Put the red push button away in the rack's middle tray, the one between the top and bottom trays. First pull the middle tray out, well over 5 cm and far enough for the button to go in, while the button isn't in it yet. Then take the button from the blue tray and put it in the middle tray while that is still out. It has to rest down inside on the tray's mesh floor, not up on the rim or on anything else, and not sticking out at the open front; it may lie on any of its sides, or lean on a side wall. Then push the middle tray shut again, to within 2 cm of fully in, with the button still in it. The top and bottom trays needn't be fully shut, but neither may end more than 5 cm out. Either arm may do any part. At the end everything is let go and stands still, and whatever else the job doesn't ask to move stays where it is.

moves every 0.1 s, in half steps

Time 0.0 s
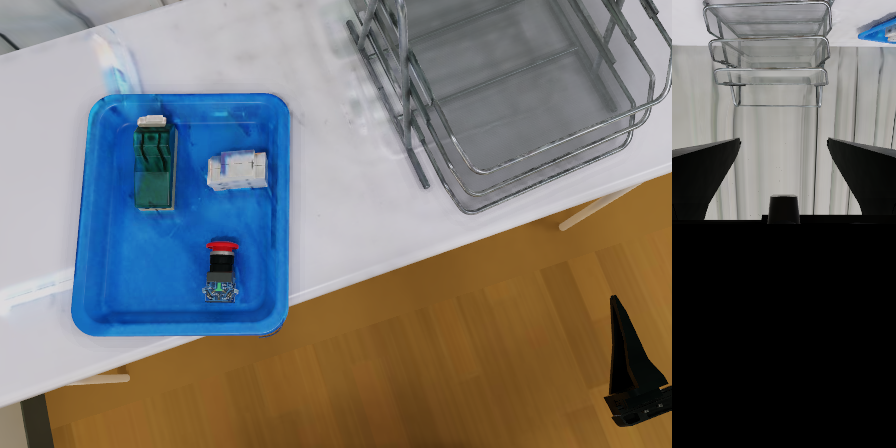C576 R567629268466513593406499466086 L450625228469515594405505468086

R482514508494500498500
R463528518489500496500
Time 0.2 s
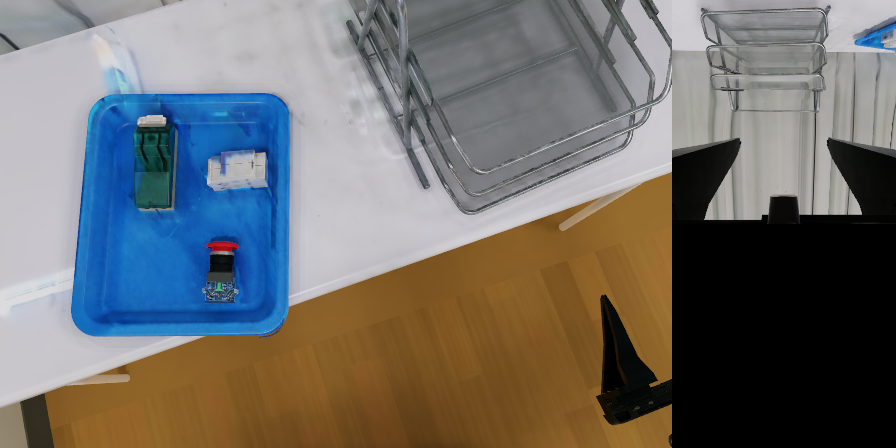C576 R565633269465518592406500465086 L450625228469515594405505468086

R451534526489502496500
R450526530492506499500
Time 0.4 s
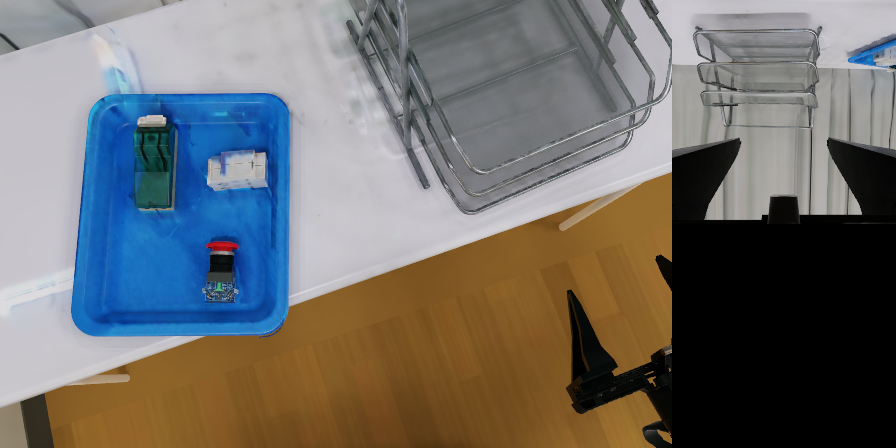C576 R560638270466526590406501465086 L450625228469515594405505468086

R452520531493506502500
R449516532495506502500
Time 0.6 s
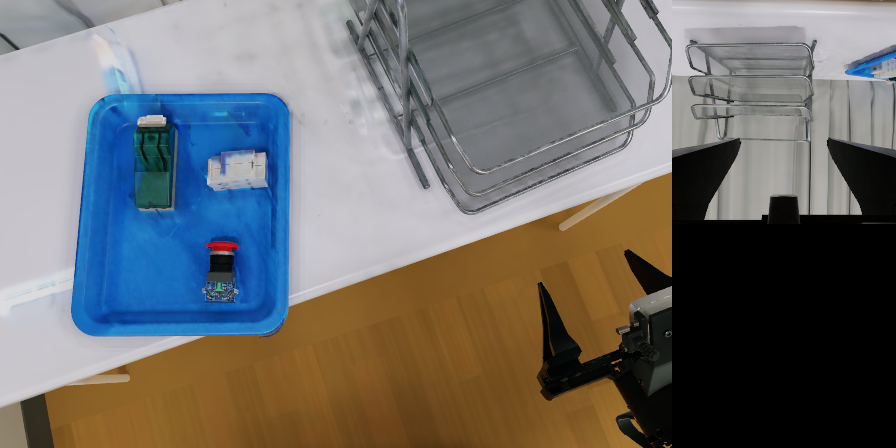C576 R555642273468531590406501466086 L450625228469515594405505468086

R447520533493504502500
R445524533491504501500
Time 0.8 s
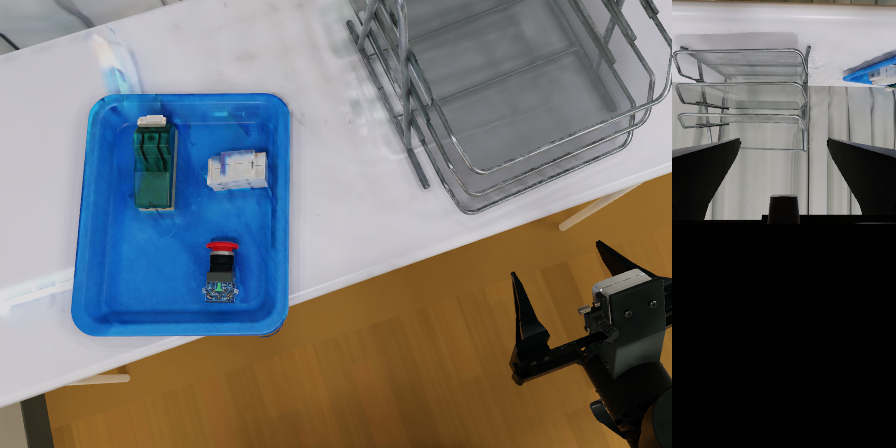C576 R550645276469535588406501466086 L450625228469515594405505468086

R445528533489504500500
R444534530487504499500
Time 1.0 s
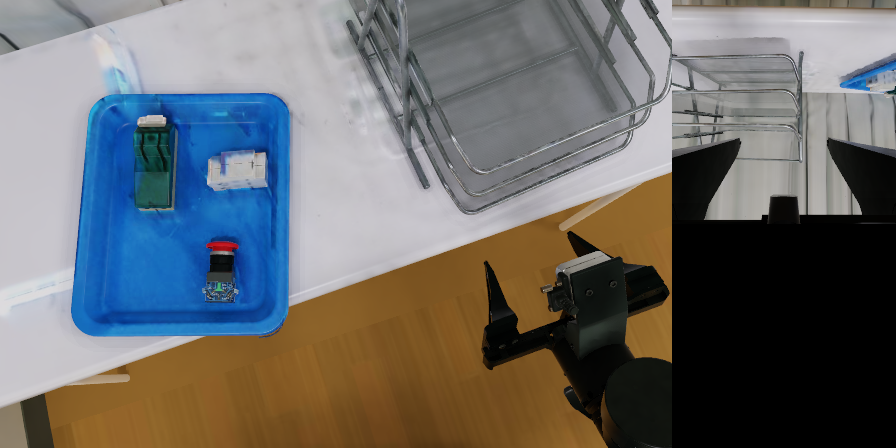C576 R545649279470539587406501467086 L450625228469515594405505468086

R450534526487504499500
R468522516492502499500
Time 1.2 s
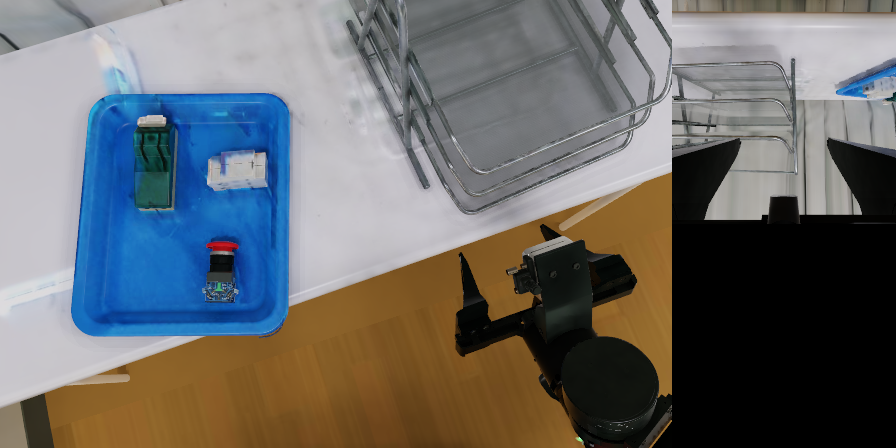C576 R540652281470542586405500467086 L450625228469515594405505468086

R475520514492502499500
R476524512493502497500
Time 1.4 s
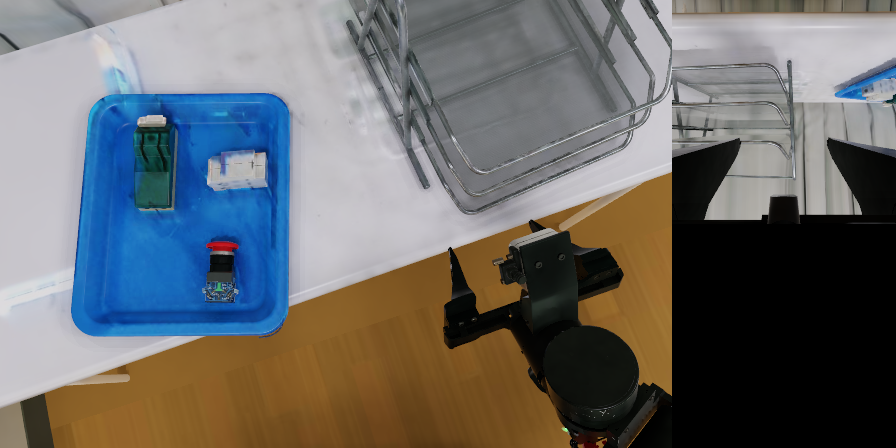C576 R538653282471544585405499468086 L450625228469515594405505468086

R475524510491502496500
R479520509493502497500
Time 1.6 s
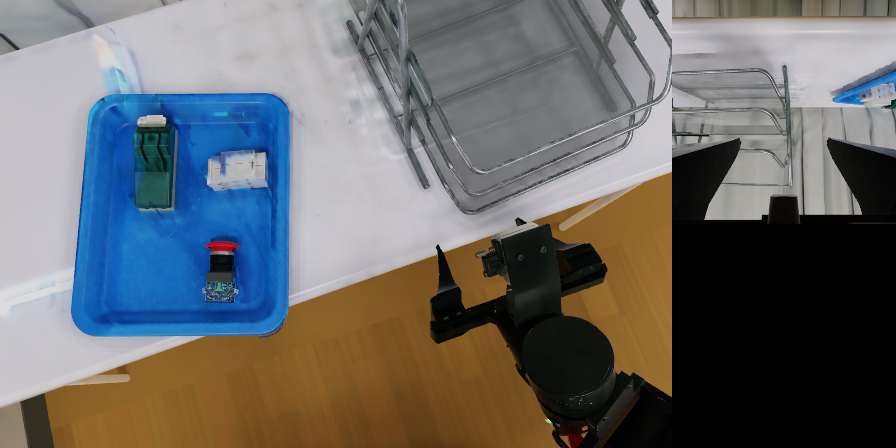C576 R535655283471546584405499468086 L450625228469515594405505468086

R486516508494502498500
R490516505
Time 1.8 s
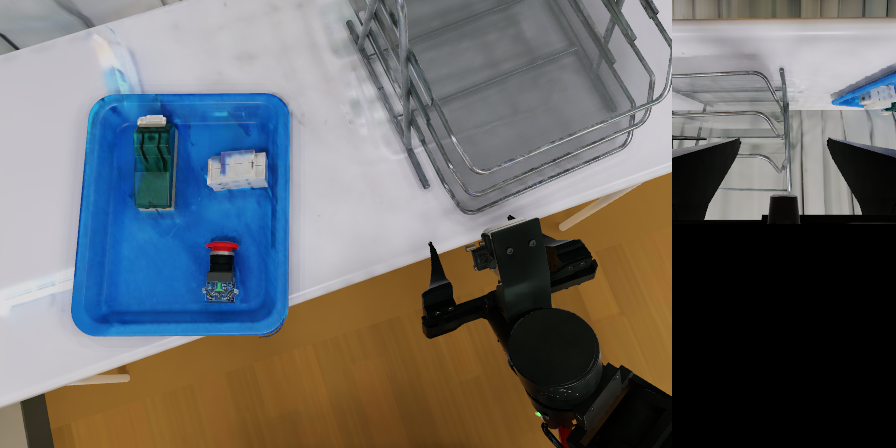C576 R534656284472548583405499468086 L450625228469515594405505468086

R490514505495502496500
R490512505
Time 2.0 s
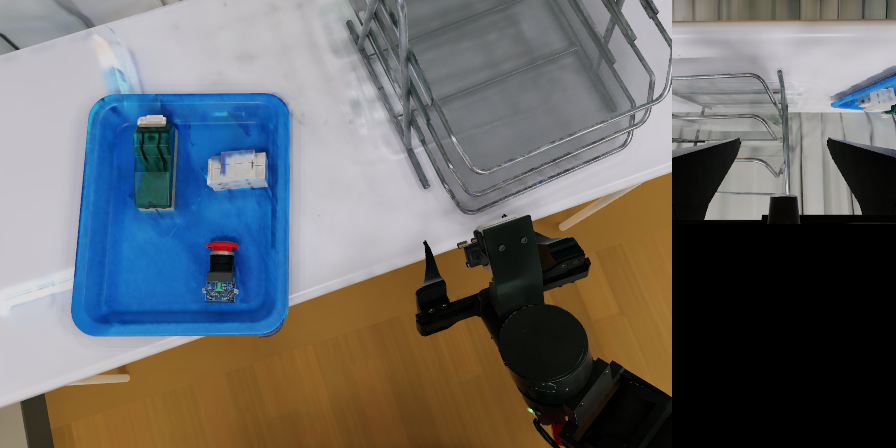C576 R533657285472549583405499468086 L450625228469515594405505468086

R490514505496502499500
R492516503
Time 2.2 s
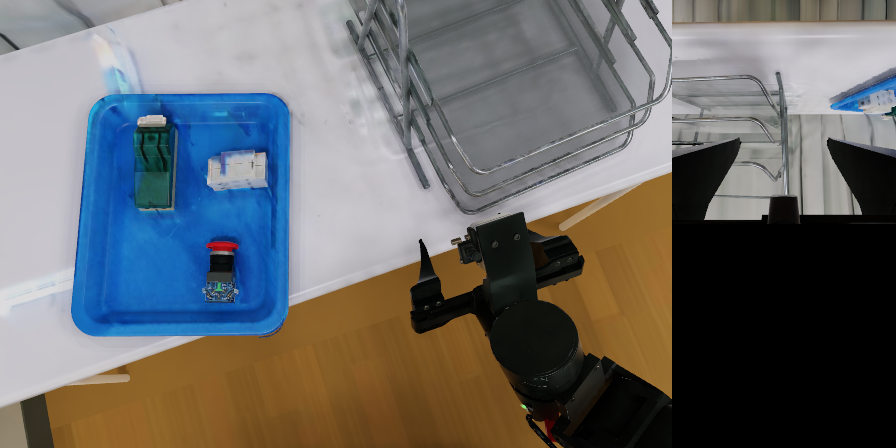C576 R532658285472550582405499469086 L450625228469515594405505468086

R495508502
R498504499
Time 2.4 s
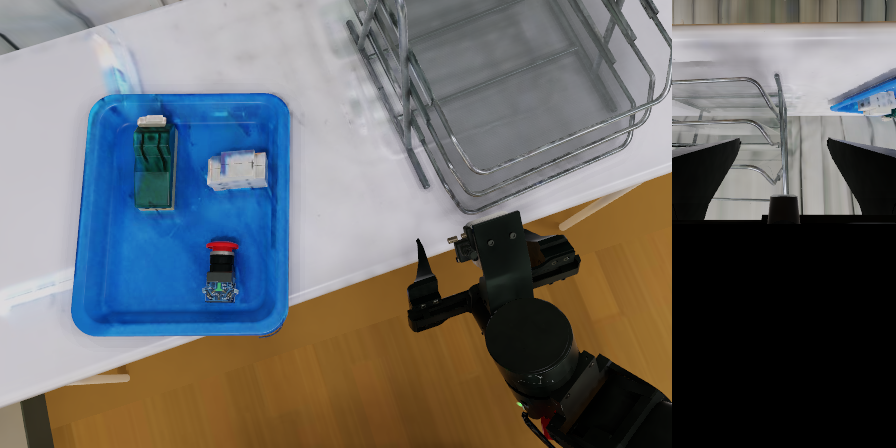C576 R531659285472550582405499469086 L450625228469515594405505468086

hold
hold
hold
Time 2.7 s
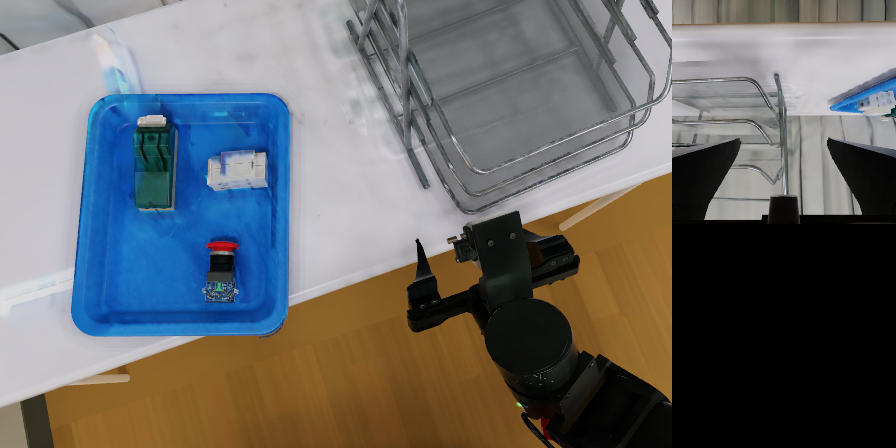C576 R531659285473550582405499469086 L450625228469515594405505468086

R506502519507490492460
R513500539516478487460
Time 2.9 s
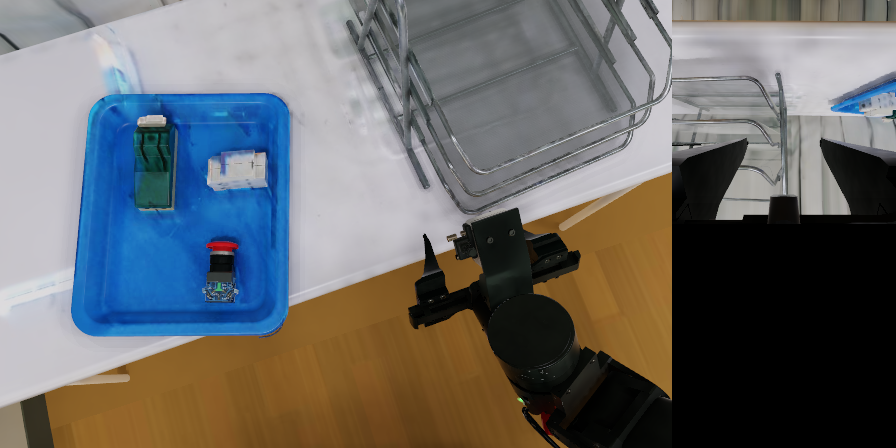C576 R532659288472549582406502466062 L450625228469515594405505468086

R514498548523468485471
R506496545525464484490
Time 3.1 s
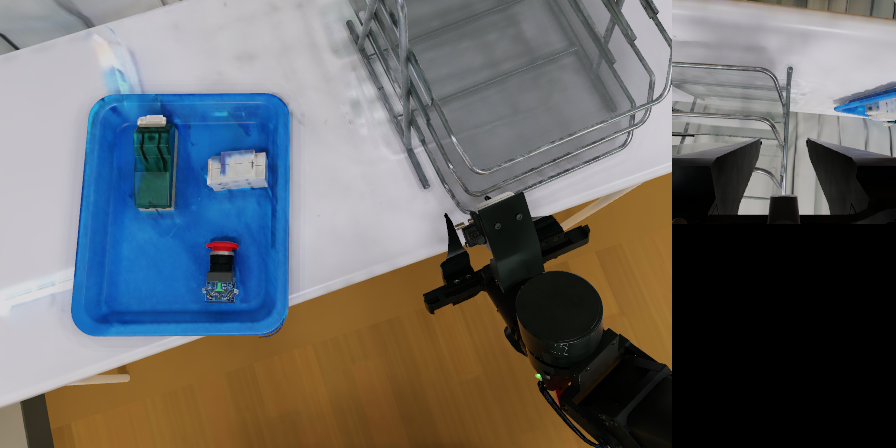C576 R534660293467545583409509459044 L450625228469515594405505468086

R498494527519476490500
R493496523515480493491
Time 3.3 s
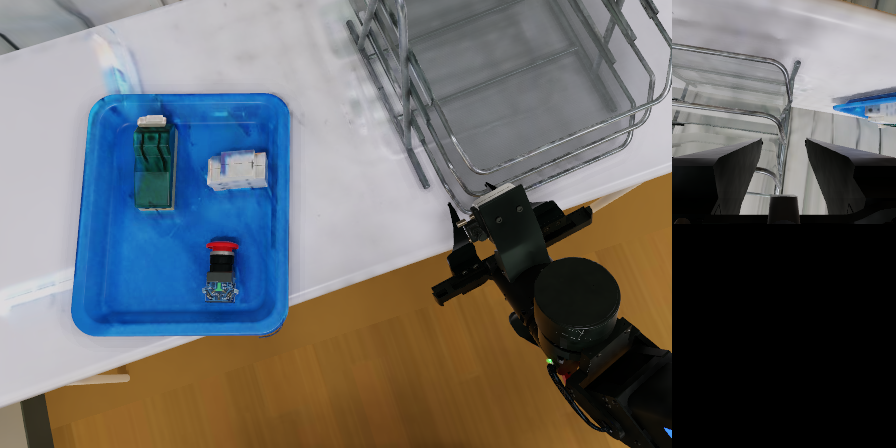C576 R535659295462542583413514453041 L450625228469515594405505468086

R494500528511482493491
R496500526510486495495
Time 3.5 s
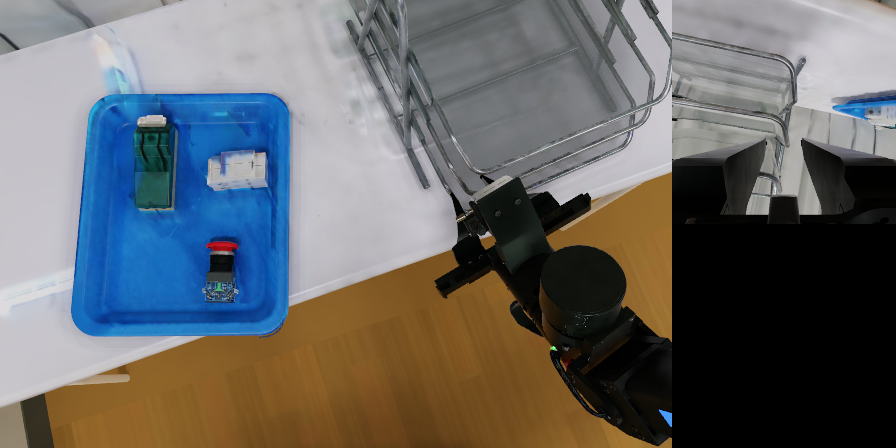C576 R535660298460540582415517450035 L450625228469515594405505468086

R491500518507490498500
R490504515503494499500
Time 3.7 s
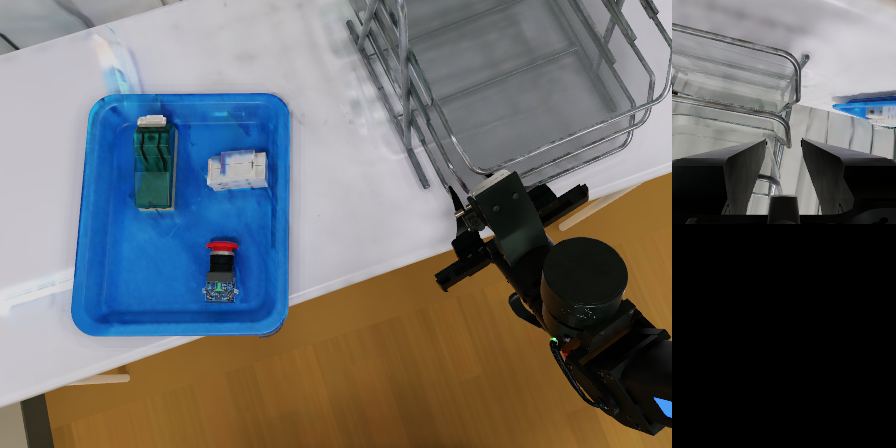C576 R534660300458539582416518449034 L450625228469515594405505468086

R490506515
R491508512
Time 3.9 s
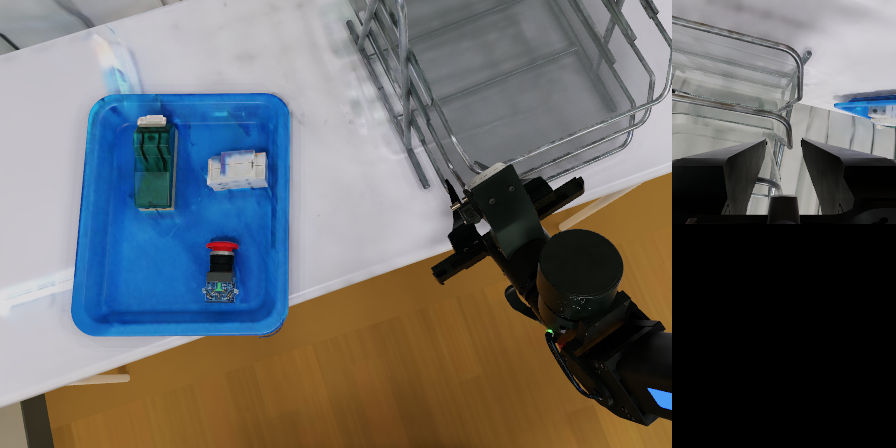C576 R533660302458538582416518449034 L450625228469515594405505468086

R493508506
R493506508
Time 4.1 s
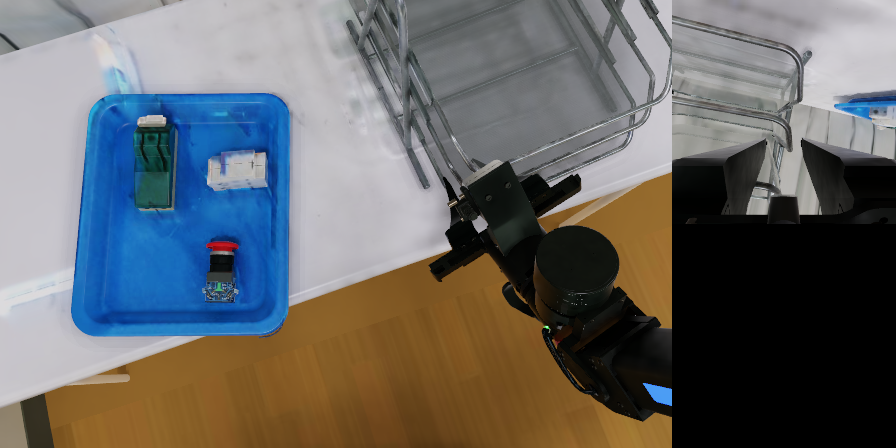C576 R533660303458538582416518449034 L450625228469515594405505468086

R492510510
R495510507
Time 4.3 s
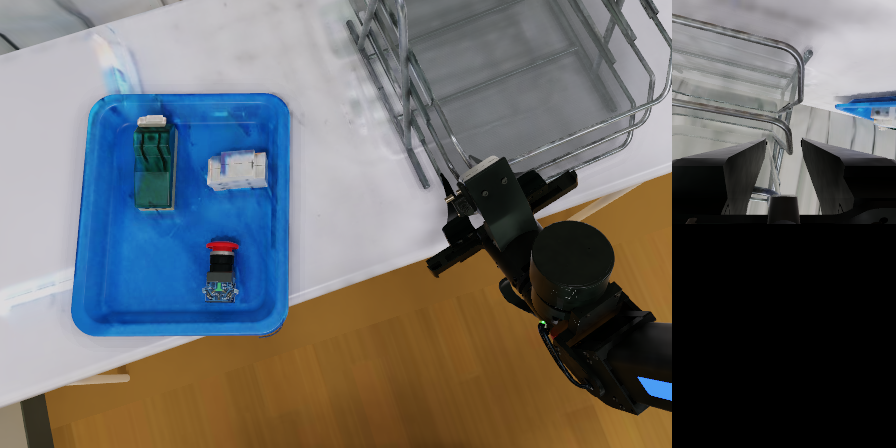C576 R532661304458538582416518449034 L450625228469515594405505468086

R497506501
R498504499
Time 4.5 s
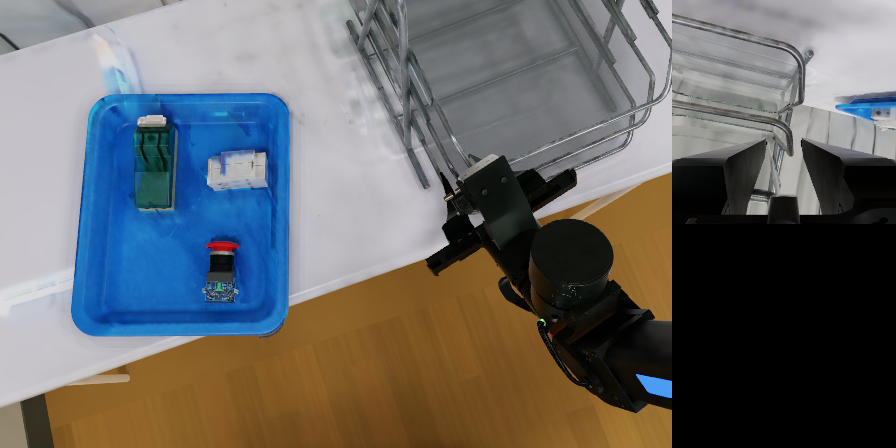C576 R532661304458538582416518449034 L450625228469515594405505468086

R498504499
R498504499
R498504499
R496504499
R499504497
R499504497
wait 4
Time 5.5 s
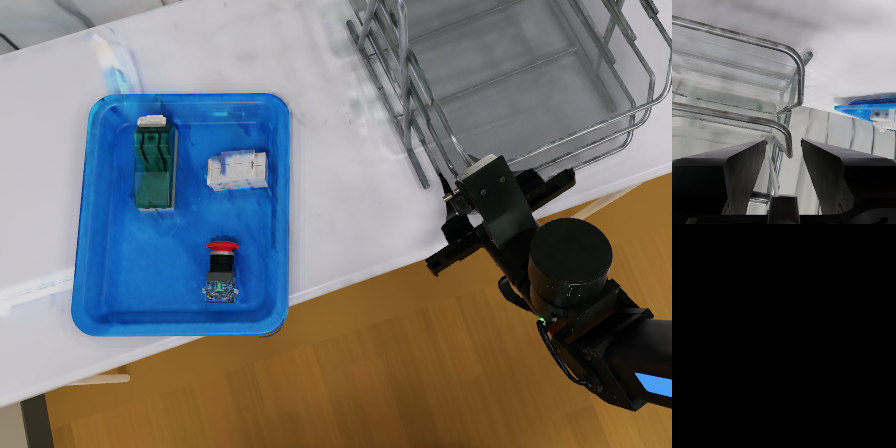C576 R532662304457539582417518448034 L450625228469515594405505468086

R498500499500498500466
R500500500500500500466
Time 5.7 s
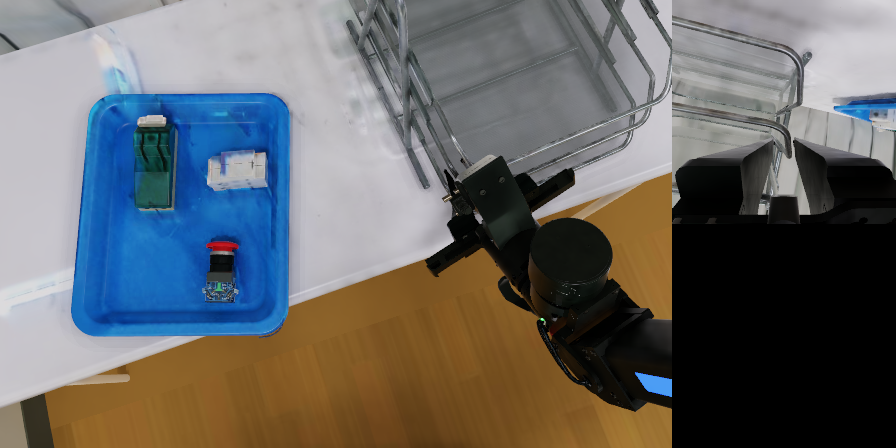C576 R531662303456539581417518447013 L450625228469515594405505468086

R500500500500500500480
R506498502501504498495
